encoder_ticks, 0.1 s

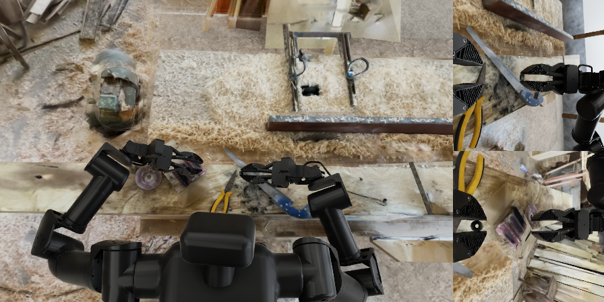R joints 11 -37 -1 -132 -14 27 67, 332 -88 120, 15 90 -41, 99 -14 5, 14. L joints -15 53 -22 -119 28 21 -65, 354 74 135, -7 -89 -44, -99 10 -4, 23. Camera 11 -5 1263, 33 -2 -94, 0 -100 2
2177,1624,2032,542,1888,2360,2808,14,1874,2653,1796,691,2371,2282,1304,23

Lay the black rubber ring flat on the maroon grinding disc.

2139,1714,2059,716,1817,2189,2880,0,1966,2545,1803,757,2409,2155,1348,23
